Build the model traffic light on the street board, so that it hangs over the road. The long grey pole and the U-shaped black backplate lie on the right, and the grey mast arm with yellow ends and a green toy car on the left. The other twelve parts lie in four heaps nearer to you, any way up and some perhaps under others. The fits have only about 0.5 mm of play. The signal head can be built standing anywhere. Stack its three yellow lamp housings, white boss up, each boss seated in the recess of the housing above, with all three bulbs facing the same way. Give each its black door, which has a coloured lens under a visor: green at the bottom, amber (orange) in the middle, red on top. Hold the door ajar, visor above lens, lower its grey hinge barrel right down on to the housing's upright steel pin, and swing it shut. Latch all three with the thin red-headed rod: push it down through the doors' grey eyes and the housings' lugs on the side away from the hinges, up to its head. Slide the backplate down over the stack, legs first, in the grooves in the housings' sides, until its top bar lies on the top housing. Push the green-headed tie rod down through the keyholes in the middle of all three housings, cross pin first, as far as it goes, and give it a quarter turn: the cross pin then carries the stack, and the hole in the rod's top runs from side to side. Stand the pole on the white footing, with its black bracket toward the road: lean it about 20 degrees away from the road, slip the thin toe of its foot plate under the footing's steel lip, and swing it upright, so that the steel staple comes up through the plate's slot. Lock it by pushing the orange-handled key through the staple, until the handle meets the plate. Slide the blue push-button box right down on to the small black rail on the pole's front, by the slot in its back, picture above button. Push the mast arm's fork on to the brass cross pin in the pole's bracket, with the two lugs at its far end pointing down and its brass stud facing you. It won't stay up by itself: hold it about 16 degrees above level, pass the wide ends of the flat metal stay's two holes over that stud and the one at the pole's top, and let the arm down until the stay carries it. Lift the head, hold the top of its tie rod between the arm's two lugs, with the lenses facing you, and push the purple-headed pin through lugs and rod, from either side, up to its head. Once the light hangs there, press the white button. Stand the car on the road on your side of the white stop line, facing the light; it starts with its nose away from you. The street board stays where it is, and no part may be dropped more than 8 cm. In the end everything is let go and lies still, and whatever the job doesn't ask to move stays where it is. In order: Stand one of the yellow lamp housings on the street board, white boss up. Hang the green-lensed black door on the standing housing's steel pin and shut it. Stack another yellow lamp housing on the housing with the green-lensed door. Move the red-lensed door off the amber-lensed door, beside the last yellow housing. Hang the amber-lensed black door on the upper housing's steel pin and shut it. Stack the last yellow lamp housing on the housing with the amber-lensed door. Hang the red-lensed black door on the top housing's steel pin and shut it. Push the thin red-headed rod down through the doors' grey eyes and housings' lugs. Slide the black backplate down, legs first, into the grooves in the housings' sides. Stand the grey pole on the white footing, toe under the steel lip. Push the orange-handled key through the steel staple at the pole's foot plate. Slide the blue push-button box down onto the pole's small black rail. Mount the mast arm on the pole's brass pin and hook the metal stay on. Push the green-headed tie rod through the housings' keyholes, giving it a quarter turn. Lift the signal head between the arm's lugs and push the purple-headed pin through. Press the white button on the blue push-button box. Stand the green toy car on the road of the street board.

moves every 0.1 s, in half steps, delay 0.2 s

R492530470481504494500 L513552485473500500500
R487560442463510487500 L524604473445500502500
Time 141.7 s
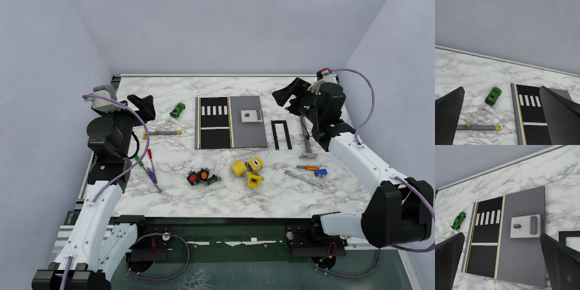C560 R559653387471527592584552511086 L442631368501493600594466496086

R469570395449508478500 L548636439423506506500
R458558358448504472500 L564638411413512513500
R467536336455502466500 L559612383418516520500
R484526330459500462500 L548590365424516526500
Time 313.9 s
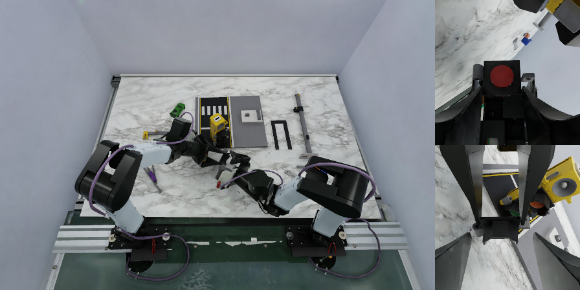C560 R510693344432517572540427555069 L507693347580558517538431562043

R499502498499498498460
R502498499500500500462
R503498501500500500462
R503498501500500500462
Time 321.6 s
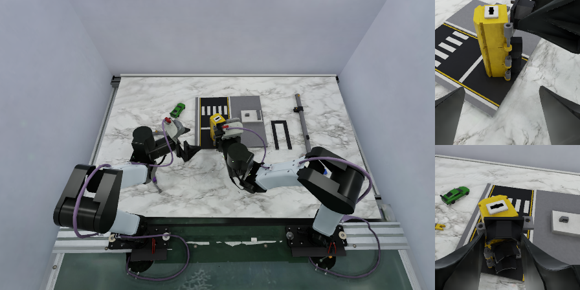C560 R506674367479502598598497521038 L483679360583512554555497417085

R504508500
R504508500
R506508499
R506508499
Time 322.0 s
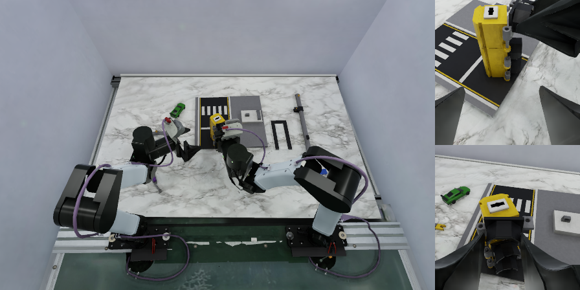C560 R506674367479501598598498521038 L483679360583512554555497417085

R506506499
R508508498
R508508498
R508506498
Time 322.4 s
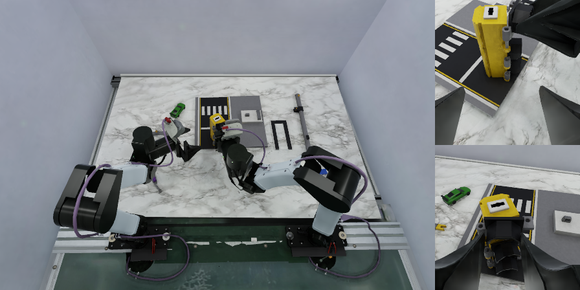C560 R505674367478501598598498522038 L483679360583512554555497417085

R508508498
R507510497
R505510497
R504508498
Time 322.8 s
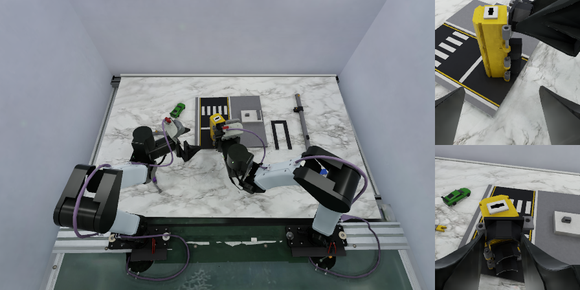C560 R506674367478500598598498522038 L483679360583512554555497417085

R504504500
R504504500
R504504500
R503504501
hold
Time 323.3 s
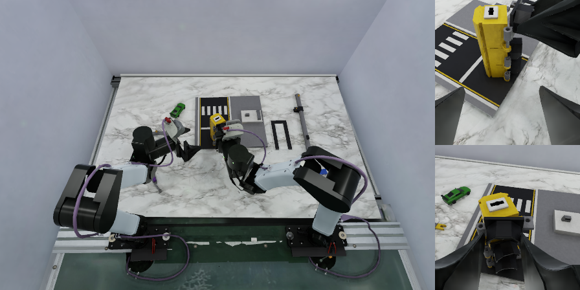C560 R506675367478500598598498522038 L483679360583512554555497417085

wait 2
R500506500
R500512500
R501518502
R501522502
